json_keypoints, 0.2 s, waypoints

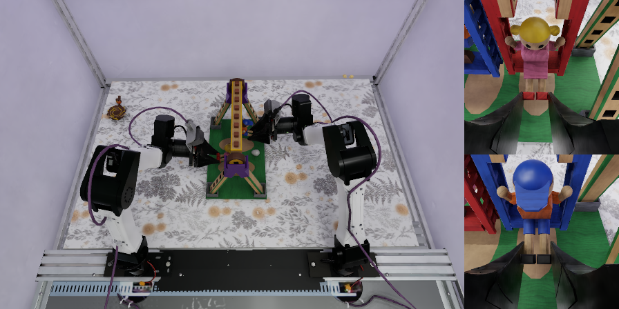R 429 -41 73, -1 99 -11, 100 1 1, 28. L 331 77 83, 1 -99 -17, -100 -2 0, 28. Camera -169 11 944, 51 1 -86, 1 -100 -1
{"right": {"points": [430.4, -160.4, 87.0, 405.7, -41.3, 73.1, 453.2, -40.9, 73.6]}, "left": {"points": [329.0, 195.1, 103.8, 307.0, 76.5, 83.5, 354.7, 77.2, 83.4]}}

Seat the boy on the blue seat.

{"right": {"points": [428.4, -157.5, 87.7, 418.1, -38.5, 72.2, 438.1, -38.5, 72.2]}, "left": {"points": [330.1, 193.3, 104.8, 320.9, 74.9, 84.3, 340.9, 75.1, 84.3]}}
